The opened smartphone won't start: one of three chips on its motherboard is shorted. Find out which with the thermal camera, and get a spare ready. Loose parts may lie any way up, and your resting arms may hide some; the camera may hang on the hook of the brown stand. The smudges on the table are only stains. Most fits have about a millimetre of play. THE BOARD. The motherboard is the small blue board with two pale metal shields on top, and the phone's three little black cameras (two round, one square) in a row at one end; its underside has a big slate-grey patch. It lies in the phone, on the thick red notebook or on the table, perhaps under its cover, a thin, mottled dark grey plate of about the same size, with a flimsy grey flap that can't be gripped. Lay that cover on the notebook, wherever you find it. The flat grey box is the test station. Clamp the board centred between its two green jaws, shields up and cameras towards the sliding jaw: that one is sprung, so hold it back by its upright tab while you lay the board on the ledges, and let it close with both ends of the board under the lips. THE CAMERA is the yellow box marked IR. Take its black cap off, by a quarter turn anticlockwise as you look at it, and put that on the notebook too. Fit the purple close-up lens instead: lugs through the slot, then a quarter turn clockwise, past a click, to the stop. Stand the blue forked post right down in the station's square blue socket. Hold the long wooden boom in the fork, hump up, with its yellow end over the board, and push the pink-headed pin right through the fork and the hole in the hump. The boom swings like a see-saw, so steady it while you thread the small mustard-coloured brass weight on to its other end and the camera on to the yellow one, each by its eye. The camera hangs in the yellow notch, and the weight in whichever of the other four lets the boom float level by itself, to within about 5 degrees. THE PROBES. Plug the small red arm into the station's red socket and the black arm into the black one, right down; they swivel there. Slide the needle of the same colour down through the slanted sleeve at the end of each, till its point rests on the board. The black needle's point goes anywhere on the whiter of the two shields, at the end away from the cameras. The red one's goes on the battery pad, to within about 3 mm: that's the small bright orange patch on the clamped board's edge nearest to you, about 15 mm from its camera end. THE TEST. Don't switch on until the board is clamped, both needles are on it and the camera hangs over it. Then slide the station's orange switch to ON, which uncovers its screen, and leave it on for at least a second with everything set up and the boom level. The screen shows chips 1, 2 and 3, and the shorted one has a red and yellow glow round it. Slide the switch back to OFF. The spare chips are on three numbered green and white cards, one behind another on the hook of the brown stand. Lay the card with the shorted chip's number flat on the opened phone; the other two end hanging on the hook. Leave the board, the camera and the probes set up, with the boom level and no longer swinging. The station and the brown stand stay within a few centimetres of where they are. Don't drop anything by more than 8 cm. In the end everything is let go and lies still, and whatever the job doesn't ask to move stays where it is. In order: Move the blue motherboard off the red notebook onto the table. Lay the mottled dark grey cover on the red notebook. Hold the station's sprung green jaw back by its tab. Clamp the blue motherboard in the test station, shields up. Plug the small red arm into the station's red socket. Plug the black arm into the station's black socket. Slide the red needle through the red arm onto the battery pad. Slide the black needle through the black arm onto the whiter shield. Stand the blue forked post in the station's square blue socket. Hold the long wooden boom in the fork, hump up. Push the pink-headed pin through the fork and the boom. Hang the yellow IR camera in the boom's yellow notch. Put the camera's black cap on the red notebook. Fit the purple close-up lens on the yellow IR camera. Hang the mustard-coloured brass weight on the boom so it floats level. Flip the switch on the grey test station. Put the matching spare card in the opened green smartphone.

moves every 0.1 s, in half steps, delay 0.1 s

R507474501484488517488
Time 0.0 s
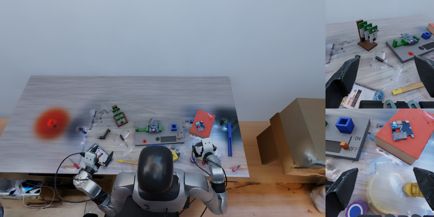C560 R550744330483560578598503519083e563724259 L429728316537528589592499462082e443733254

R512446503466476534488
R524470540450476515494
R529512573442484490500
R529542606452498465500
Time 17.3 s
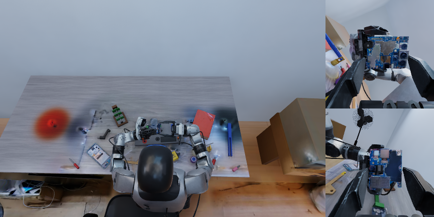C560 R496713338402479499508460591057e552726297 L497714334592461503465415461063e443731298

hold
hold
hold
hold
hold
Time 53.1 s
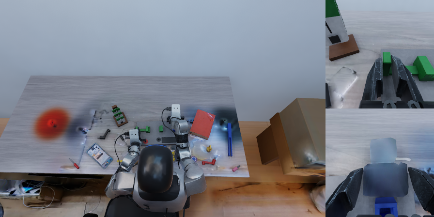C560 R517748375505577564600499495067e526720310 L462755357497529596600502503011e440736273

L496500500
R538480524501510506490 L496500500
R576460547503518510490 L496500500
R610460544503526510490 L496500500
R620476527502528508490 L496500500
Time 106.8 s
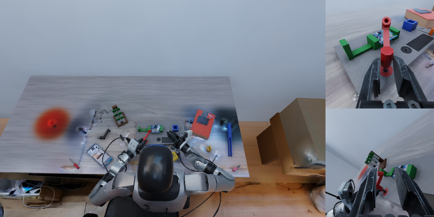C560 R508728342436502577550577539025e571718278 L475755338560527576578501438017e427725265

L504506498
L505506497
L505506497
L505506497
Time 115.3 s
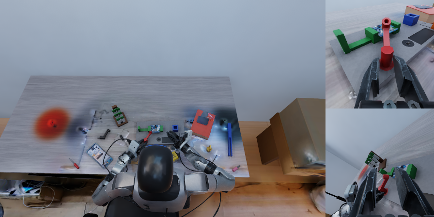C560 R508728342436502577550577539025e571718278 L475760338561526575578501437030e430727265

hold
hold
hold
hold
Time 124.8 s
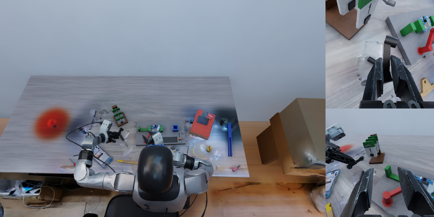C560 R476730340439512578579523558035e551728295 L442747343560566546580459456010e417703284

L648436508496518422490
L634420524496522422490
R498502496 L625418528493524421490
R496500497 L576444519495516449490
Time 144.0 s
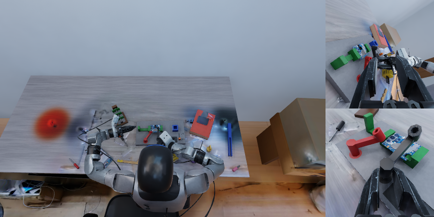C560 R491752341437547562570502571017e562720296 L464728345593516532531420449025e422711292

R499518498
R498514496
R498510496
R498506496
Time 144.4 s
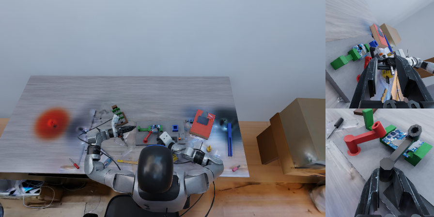C560 R491754341437547561570502571017e562720295 L464728345593516532531420449025e422711292

R498506496
R498506496
R499504498
hold
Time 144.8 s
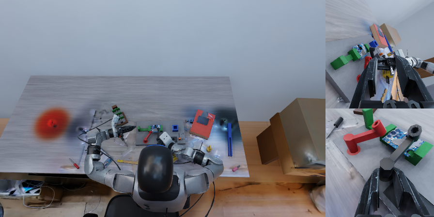C560 R491755341437547562570501571017e561721295 L464728345593516532531420449025e422711292

hold
R499500498500500500516
R499500498500500500516
R499500498500500500513
hold
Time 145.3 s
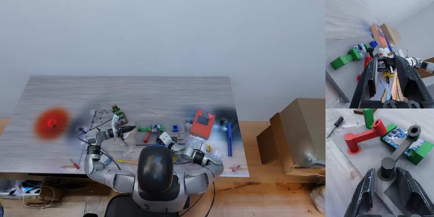C560 R491755341437547561570502571032e562721295 L464728345593516532531420449025e422711291

hold
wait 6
R512492488 L461522488502476517508
R526482476 L420542477501452535508
R533474468 L398534469506438544505
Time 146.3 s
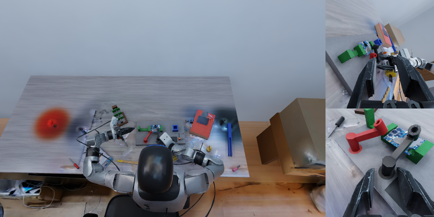C560 R493754339437548561570501571032e564719294 L457735341586528542546422458032e420711283

R532468469500500500500 L397510476516436546500
R516476479 L392498475518434547500
R505486491 L387494473519434549500
R499496498 L382500464517432549500
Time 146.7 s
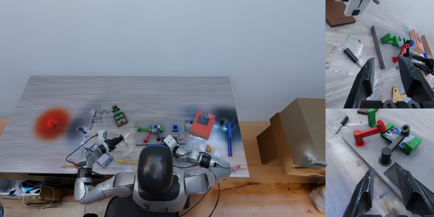C560 R497750335437547561570500572032e568716291 L442742334557546568575438478033e419709263

L378506455515432553500e551524404
R504500503 L374514441508432554500
R504500503 L374518432505432556500
L373528422501430553500
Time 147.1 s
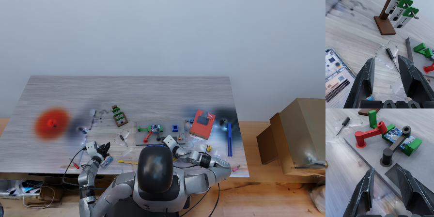C560 R497750335437547561570500572032e568716291 L423745327511550586592462510033e428714247

R504500503 L374534414502430550500
L377544406499430547500
L380554398495430545500
L385562396491432542500
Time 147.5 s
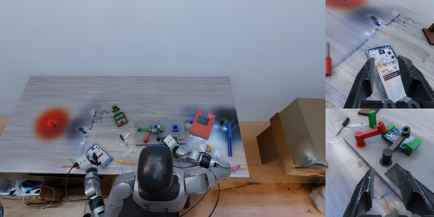C560 R497750335437547561570501572032e568716291 L401752315460543581585485551033e440720240

L390566391491436540500
L431546422491460527500
L471522454489482514500e517514507
L494502478492496506500
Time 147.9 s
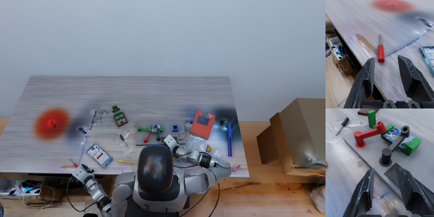C560 R497750335437547561570501571032e568716291 L385762302429535561565499576033e447728243

L499502485493500503500
L501500488495502503500
L502502490495500503500
L501502488495500503500
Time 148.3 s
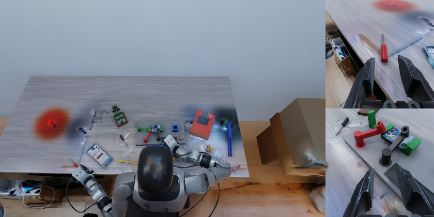C560 R497750335437547561570501571032e568716291 L384762302428534561565500576033e448729243

L501502488495500503500
L500504487495500503500
L500504487495500503500
L500502487495500503500
L503500488495500503500
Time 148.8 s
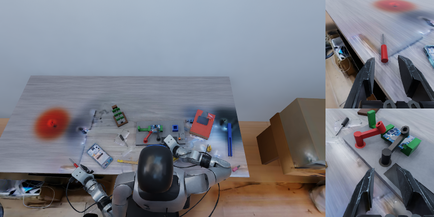C560 R497750335437547561570501571032e568716291 L384762302428534561564500576033e448729244

L503500488495500503500
L503500488495500503500
L501502488495500503500
L501502488495500503500
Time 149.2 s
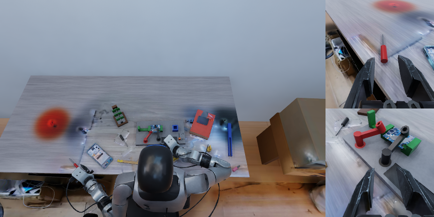C560 R497750335437547561570501571032e568716291 L384762302428534561564500576033e448729244

L501502493
L501502493
L501502493
L501502493
L501502493
L501502493
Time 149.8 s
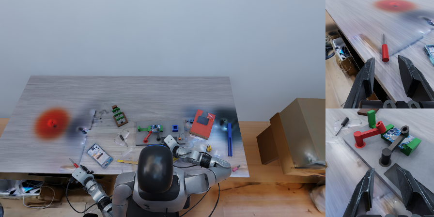C560 R497750335437547561570501571032e568716291 L384762301428534560564501576033e449729243

L502502495
L502500499
hold
hold
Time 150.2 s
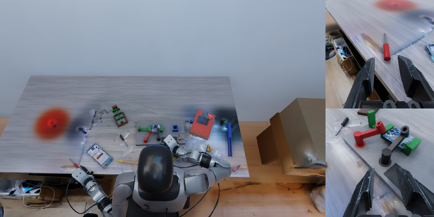C560 R497750335437547561570501571032e568716291 L384762300428534560564502577033e448729243

L493506508
L484512517
L478516519
L481512516
L483510511
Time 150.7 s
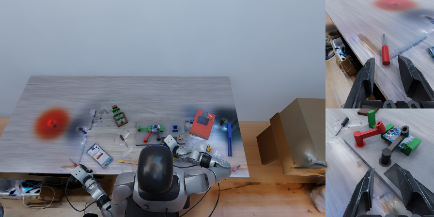C560 R497750335437547561570501571032e568716291 L381764303428535560564502577033e446730246

L490506507498498501500
L489504505
L490502507
L490504507
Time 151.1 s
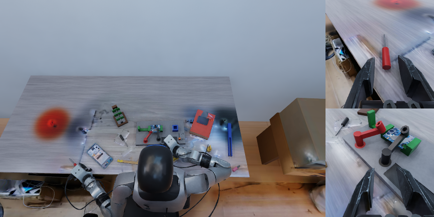C560 R497750335437547561570501571032e568716291 L380765305427535559564502577033e445731248

L490504507
L490504507
L492506506
L495506504
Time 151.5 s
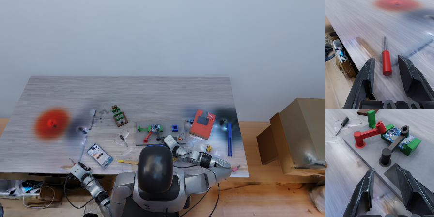C560 R497750335437547561570501571032e568716291 L378765306427534559564503577033e444731250

L499506503
L500506500
L500506500
L501506502499500498466
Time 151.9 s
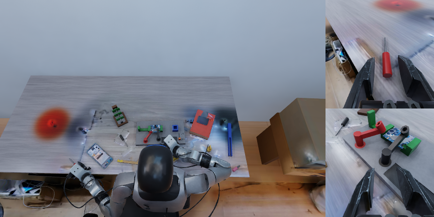C560 R497750335437548561570501571032e568716291 L378765306427534559564503577033e443731250

L501506502499500498466
L502506504499500498481
L501506502499500498489
L503506501499500498489
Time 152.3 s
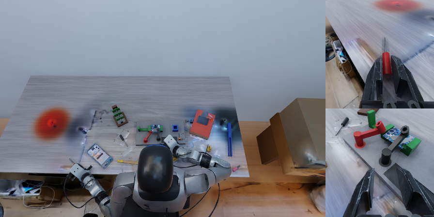C560 R497750335437548561570501571032e568715292 L377765306426533559563503578012e443731250

L503506501499500498489
L503506501
L503506501
L503506501
L503506501
L503506501
L503506501
L503506501
L502506499
R510470524503502496500 L502488499
R516440548505504491500 L502470499
R521416561506504488500 L501454502
R520416559504506489500 L495440504
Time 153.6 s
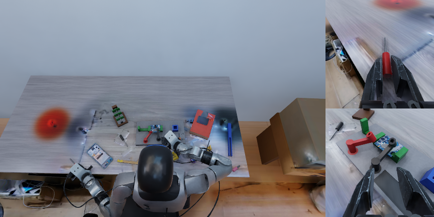C560 R499743341440548564571496570032e569712294 L379764306427536558564504577012e443730249

R516448537501504493500 L513410545515522517490
R507480514 L533392582522542532490
R504498505 L553378601527554542490
R504498505 L569376600527556547490
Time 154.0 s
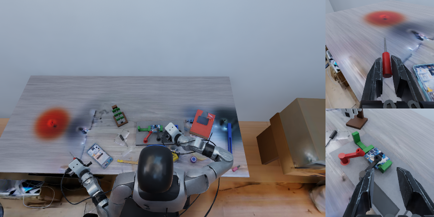C560 R501735347443550565572492569032e569706299 L381752314434526570574504567012e441728247

R503498505 L584376590525556548490
R503496505 L594376583526556550490
R503496505 L606380573527556551490e492504515
R502496504 L615384562527554551490e492506520
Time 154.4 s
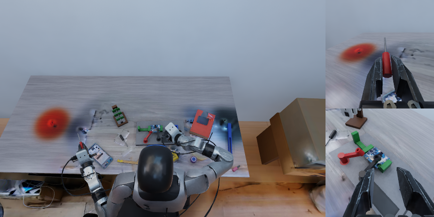C560 R501735347443550565572492569032e569706299 L396731331462497592590521538012e439728249

R502496504 L625390546526554554490
R502496504 L632396538525554557490
R502496504 L642402527524554559490
R502496504 L648410517525552561490
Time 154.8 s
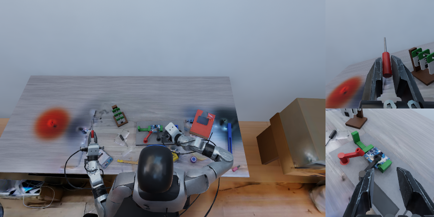C560 R501735347443550565572492569032e569706299 L413717338492480598589543516012e437728251

R502498504 L652424502524552564490
L654432492525552566490
L651448482522550567490e483496524
L648460475522548569490e481496529
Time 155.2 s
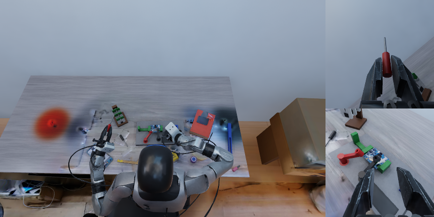C560 R502735347443550565572492569032e569706299 L440703341536473589564576497012e432726255

L639480466521544570490
L633494462520544573490
L620510459519542571490
L610518460520540573490
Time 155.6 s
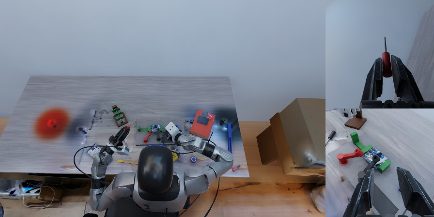C560 R502735347443550565572492569032e569706299 L460700337563485576530595494012e429724260

L594534461520536573490
L583542464520534573490
L564554471518530574490
L553560477519528575490
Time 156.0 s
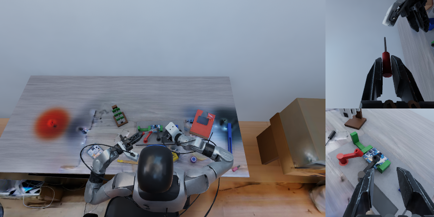C560 R502735347443550566572492569032e569706299 L475704332579510560484599504012e423719267

L534564488519526575490
L522566494521524574490
L503568507521522574490e488464557
L492566515523520575490e493466559
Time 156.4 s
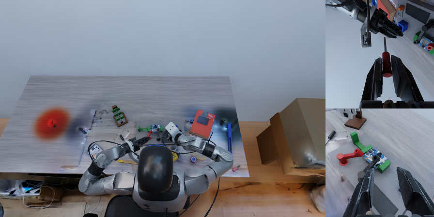C560 R502735347443550566572492569032e569706299 L482713331576540551443579522012e419712276

L475562530524516577490
L461560539524512577490
L446548553528512575490
L437538562531510574490
